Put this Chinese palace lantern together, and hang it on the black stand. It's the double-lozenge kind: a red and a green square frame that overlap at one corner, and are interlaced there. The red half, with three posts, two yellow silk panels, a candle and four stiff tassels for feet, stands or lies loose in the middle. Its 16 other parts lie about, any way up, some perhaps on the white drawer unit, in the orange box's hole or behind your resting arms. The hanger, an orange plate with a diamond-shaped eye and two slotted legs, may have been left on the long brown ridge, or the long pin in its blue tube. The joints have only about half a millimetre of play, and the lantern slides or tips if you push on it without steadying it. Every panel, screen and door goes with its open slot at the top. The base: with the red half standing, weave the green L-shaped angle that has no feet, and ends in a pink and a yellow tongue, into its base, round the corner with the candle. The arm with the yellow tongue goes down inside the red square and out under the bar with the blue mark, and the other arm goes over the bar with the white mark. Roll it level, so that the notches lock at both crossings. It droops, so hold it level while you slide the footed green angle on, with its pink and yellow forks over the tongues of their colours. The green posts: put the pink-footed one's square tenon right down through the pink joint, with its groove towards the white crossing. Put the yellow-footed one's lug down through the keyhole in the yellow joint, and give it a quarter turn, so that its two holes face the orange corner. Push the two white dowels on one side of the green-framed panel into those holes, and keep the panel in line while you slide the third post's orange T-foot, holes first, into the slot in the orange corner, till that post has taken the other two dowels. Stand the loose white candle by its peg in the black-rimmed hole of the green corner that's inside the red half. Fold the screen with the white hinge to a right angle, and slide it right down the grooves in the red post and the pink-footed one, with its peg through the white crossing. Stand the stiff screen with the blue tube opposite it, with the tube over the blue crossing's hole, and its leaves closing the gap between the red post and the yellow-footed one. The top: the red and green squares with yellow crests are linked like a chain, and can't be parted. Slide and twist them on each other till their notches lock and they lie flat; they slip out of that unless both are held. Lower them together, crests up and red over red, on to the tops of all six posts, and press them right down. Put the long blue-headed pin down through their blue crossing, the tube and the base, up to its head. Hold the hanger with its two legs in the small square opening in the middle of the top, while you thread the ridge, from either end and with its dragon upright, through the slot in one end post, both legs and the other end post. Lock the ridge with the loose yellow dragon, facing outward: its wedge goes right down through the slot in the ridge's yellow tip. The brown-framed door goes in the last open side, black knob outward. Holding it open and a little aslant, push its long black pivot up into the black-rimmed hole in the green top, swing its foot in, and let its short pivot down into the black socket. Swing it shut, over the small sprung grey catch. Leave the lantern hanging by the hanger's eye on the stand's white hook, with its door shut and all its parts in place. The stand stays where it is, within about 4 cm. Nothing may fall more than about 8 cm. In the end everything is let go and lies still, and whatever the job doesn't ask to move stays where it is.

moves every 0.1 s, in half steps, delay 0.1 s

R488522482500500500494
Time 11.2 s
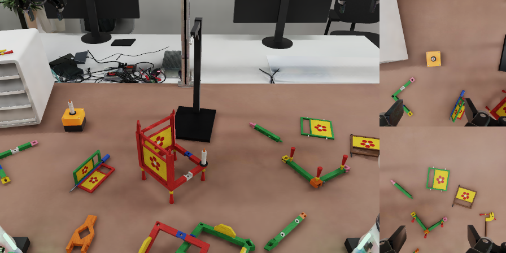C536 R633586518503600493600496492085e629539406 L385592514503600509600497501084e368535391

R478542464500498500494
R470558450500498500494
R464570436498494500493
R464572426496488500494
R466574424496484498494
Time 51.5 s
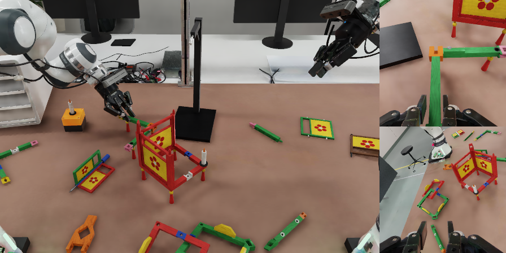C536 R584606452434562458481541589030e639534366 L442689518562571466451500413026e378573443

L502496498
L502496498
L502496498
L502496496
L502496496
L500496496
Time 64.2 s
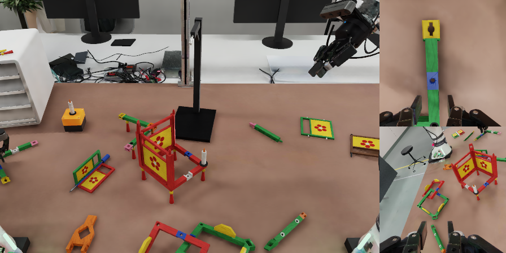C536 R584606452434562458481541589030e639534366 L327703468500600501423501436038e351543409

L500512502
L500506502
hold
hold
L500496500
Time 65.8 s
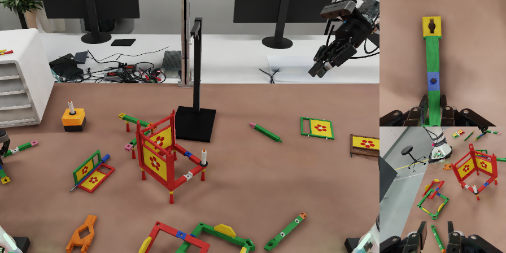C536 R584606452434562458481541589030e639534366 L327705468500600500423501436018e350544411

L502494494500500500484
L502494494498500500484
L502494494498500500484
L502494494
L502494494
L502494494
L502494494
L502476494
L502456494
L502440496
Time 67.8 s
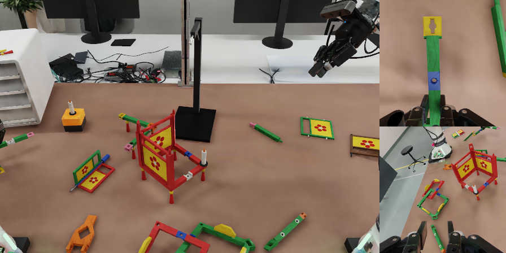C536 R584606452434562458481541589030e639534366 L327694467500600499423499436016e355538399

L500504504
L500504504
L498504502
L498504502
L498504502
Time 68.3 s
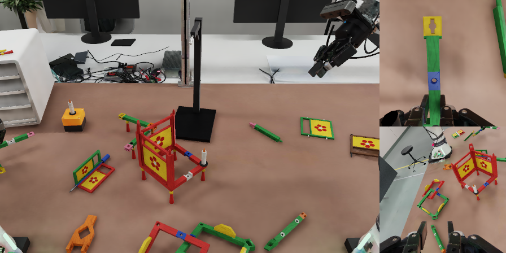C536 R584606452434562458481541589030e639534366 L327694468500600499423500436016e355538400

L498504502
L500504502
hold
hold
hold
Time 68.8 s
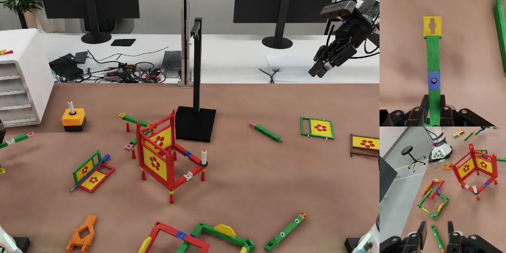C536 R584606452434562458481541589030e639534366 L327694468500600500423500436016e354538400

hold
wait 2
L520478496502514506490
L540458492504526514490
L540456490504526514490
L554442480506522516490
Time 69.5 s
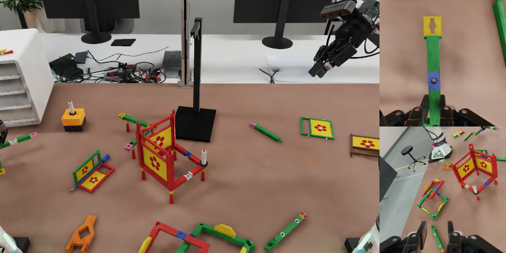C536 R584606452434562458481541589030e639534366 L329694468499600500419499441016e355538399

L564434474506520516490
L574426468506520516490
L558438470506514514490
L558438466506512514490
L560438464504510516490
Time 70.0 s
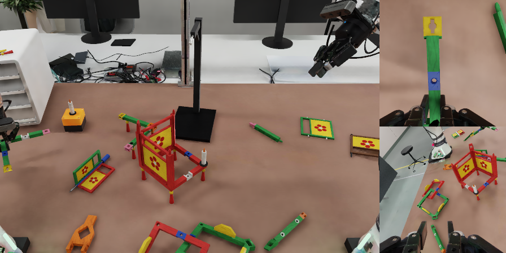C536 R584606452434562458481541589030e639534366 L341685467493600505412497452016e362534387

L568434462504512516490
L554444468504508514490e525496392
L554442468506508514490e519500382
L556440468508508514490
L566436466508510514490
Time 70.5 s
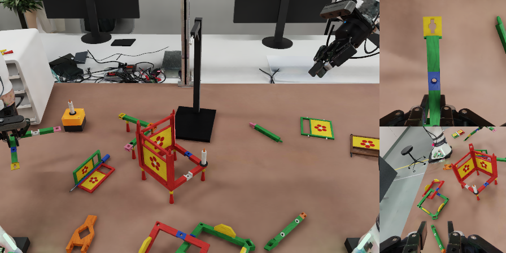C536 R584606452434562458481541589030e639534366 L353678464489599509409493459016e368533373

L548446470506506512490
L550444470508506512490
L556442470510506512490
L568440470510508512490
L554450472510504510490
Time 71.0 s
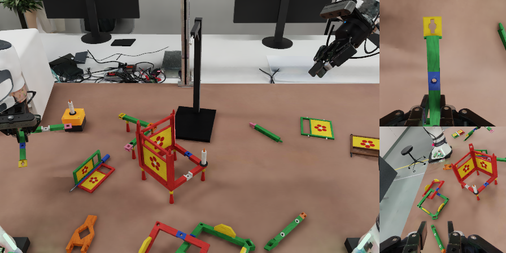C536 R584606452434562458481541589030e639534366 L364670461485598513407490465016e370535359

R498496500490502498500 L558446472510502508490
R496492500480502498500 L562444470512502508490e471532400
R494488502472504496500 L572440468512504508490e463536400
R494488504476502498500 L558450472510502506490
R488486508472504498500 L558448474512502506490
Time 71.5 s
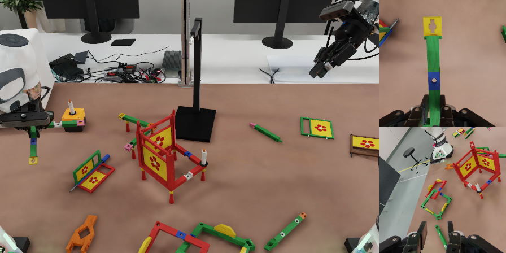C536 R584606451435561455483547587030e639534368 L377663458481597518405488470016e369538346

R480482508470504498500 L558446474512502506490
R474476506466506498500 L570442472514504506490
R478478506474504498500 L554450476512502504490
R472478508472504498500 L558444476512502504490
R468478506470504498500 L562440478512502504490
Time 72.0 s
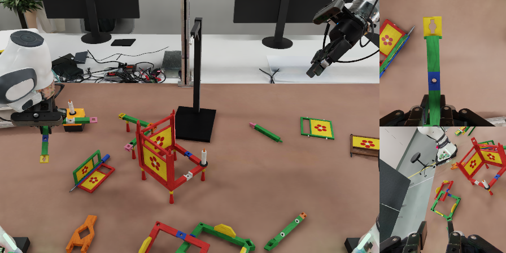C536 R582605451436556447487560579030e636533375 L388657455480595525404486474016e365542337

R460476504466506498500 L574434476514502504490
R468480506474504500500 L560442482512500502490
R464480506472504500500 L562440480512500502490e462518474
R458478504470504500500 L564440480512500502490e464516478
R452476504466506498500 L576434478514502502490
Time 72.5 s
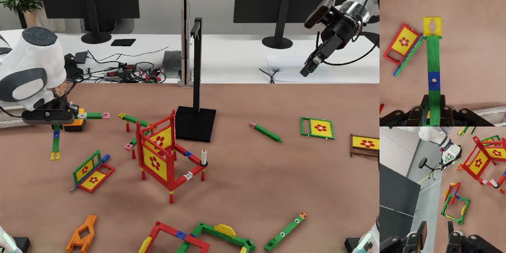C536 R577604451436548441491572569030e634533381 L400650452480593531404486478016e362544332

R460480504474504498500 L558444482512500502490
R456480504472502498504 L560440482514500502490
R452478504470504498500 L562438482514500502490
R444476504466504498500 L574432478516502502490
R456480504474504498500 L556442480514500500490
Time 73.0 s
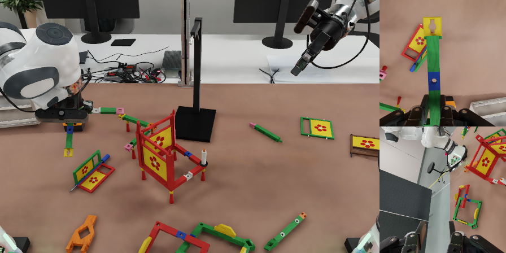C536 R570602450435540435495583556034e631534387 L413643450480590538403487481016e360545331

R454480504474504498500 L560440478514500500490
R450478504472504498500 L562440478514500498490
R442474502466504498500 L574434476516502498490e484504496
R454480504474502500500 L556442480514500498490e484502498
R450482504472502500500 L560442480514500498490
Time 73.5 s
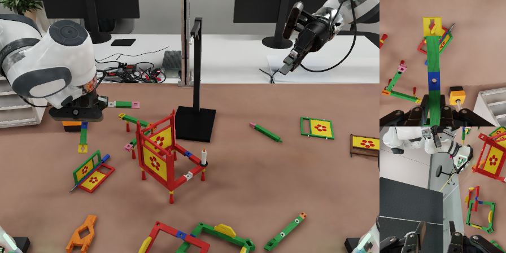C536 R561600450434532432500591542034e628534392 L425636447483587546402488485016e360546330

R446482504470504500500 L562440482516500498490
R438478504466506498500 L572434484518502498490
R452480504474504498500 L556444488516500500490
R452480502474504498500 L560442488516500500490
R448478502472504498500 L564442490518500498490
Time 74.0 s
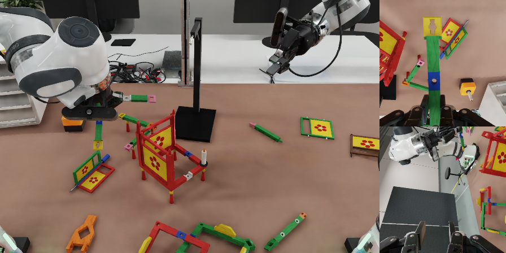C536 R552600449433523429503596528034e625536396 L438629443487584553401492489016e360547329

R442474502466504498500 L574436490520502498490
R454478504474502500500 L558444498518500498490
R452482504472502500500 L560442500520502498490
R450480504470504500500 L564440504522502496490
R444478504466506498500 L578434504524504494490
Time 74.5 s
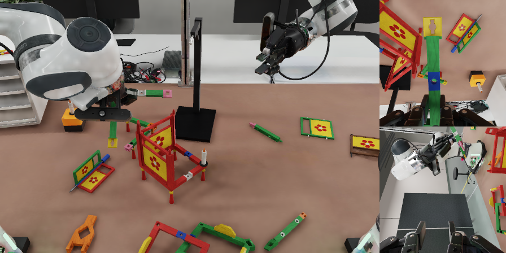C536 R543598449432514428507599513034e622537399 L449623439492580560400495493016e361547328

R456480504474504500500 L564444508520502494490e516486518
R456482502472504500500 L568442508522504492490e516488518
R456480502470504500500 L574440508524504488490
R450480502466506498500 L586434506526508484490
R462482502474504500500 L568444508522504488490
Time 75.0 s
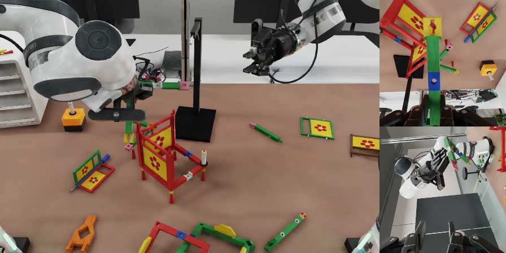C536 R535597448430504428510599496034e619538402 L462616437499573568400500499016e363547328

R462484500472504500500 L568442508524506486490
R462482500470506500500 L566442510526508484490
R462482500468506500500 L568440510526508480490
R470484498472506500500 L554446508524506482490
R472486496472506500500 L546446510524506482490
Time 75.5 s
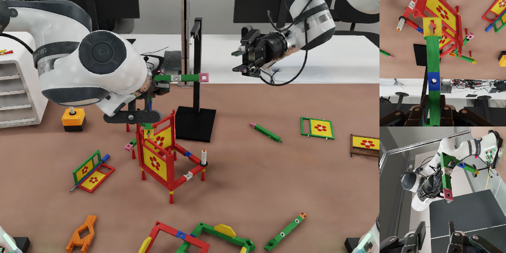C536 R528596448429495430513597481034e617539404 L474611436510566575401508506016e367548326

R476486498472506500500 L538446512524506482490
R478484498472508500500 L532446512524506480490
R480486498476506500500 L522448512524504482490
R482486498478506500500 L514452512524502484490
R486486500484506502500 L504456512522500488490
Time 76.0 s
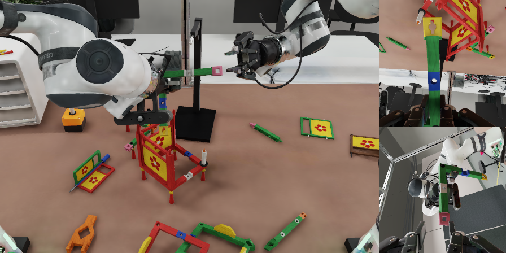C536 R524595447428488432515594468034e615540405 L483608436521560577402517513016e370549325

R486486500478508500500 L502458512524502482490
R484486498472508500500 L504458514526506476490
R482488498466510498500 L504460514528508472490
R486490496472508500500 L496464514526506478490
R490492498482506500500 L488464512522500486490
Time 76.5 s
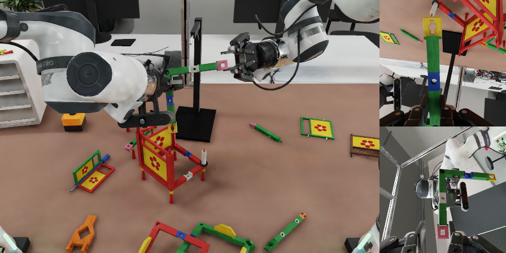C536 R521594447426481435516589456034e615540405 L487607437531552579406526521016e371552322

R494490502488506502500 L486464508518498490490
R496488504492506502500 L488464504516496492490
R496488506494506502500 L492464504514498494490
R496490504494506502500 L492468504512498494490e492512486
R498492502496504502500 L492472504510498496490
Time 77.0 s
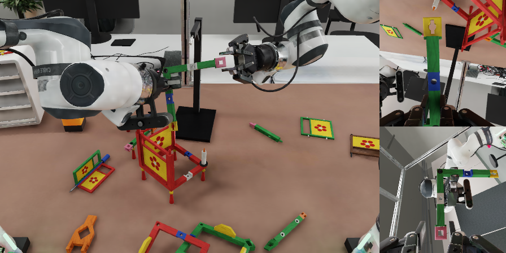C536 R520594446425479437516586452034e615540405 L486605438534547582407528523016e373555318

R500494500 L492478504506498496490
R502496500 L494486502
R504496502 L496494500
R504496502
R504496500 L500506496
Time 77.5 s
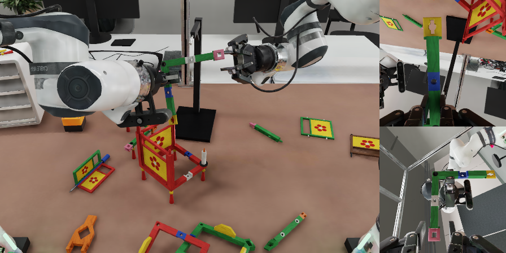C536 R520594447425477439514586450034e615540405 L485602439533542584407529523016e372556317

R502496498 L500506496
R502496498 L500506494
L502504496
L502504496
L502504500
